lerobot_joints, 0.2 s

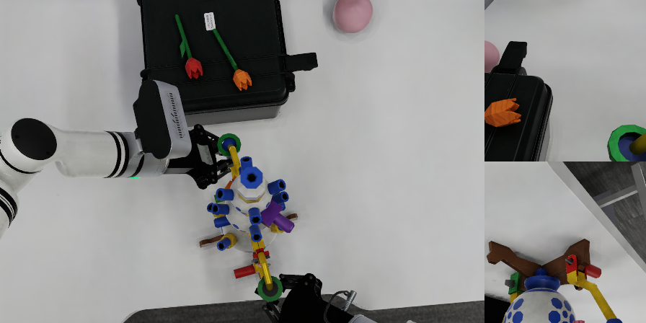R joints -27 110 -133 -90 91 25 78, 212 -11 117, 48 72 -51, -84 54 -4, 14. L joints -50 -104 128 30 -118 -50 97, 408 38 109, 16 -69 -71, -98 -22 0, 14. Camera 160 27 977, 27 -1 -96, -5 -100 0
{"right_j1.pos": -27.2, "right_j2.pos": 110.4, "right_j3.pos": -133.2, "right_j4.pos": -89.9, "right_j5.pos": 91.3, "right_j6.pos": 24.8, "right_j7.pos": 77.5, "right_grip.pos": 23, "left_j1.pos": -50.2, "left_j2.pos": -103.9, "left_j3.pos": 128.3, "left_j4.pos": 30.1, "left_j5.pos": -117.6, "left_j6.pos": -49.6, "left_j7.pos": 96.7, "left_grip.pos": 22}

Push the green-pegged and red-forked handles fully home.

{"right_j1.pos": -27.0, "right_j2.pos": 110.7, "right_j3.pos": -132.7, "right_j4.pos": -89.0, "right_j5.pos": 92.9, "right_j6.pos": 26.0, "right_j7.pos": 75.8, "right_grip.pos": 49, "left_j1.pos": -50.5, "left_j2.pos": -104.0, "left_j3.pos": 128.3, "left_j4.pos": 29.9, "left_j5.pos": -117.9, "left_j6.pos": -49.6, "left_j7.pos": 96.8, "left_grip.pos": 39}
